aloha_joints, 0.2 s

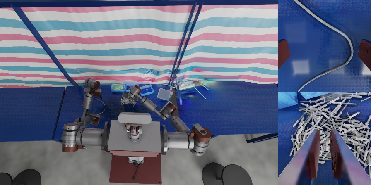R joints 150 -110 -140 -58 20 89 64, 504 96 71, 41 13 -90, -12 -97 -20, 11. L joints -115 -88 105 -109 -12 133 -20, 460 422 107, -2 0 -100, -1 -100 0, 84. Camera -176 -26 1421, 48 1 -88, 4 -100 1
[-2.001, -1.527, 1.833, -1.898, -0.201, 2.316, -0.345, 1.00, 2.619, -1.928, -2.447, -1.009, 0.350, 1.560, 1.126, 0.13]

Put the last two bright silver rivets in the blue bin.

[-2.001, -1.527, 1.833, -1.898, -0.201, 2.316, -0.345, 1.00, 2.618, -1.947, -2.462, -0.983, 0.328, 1.538, 1.146, 0.12]
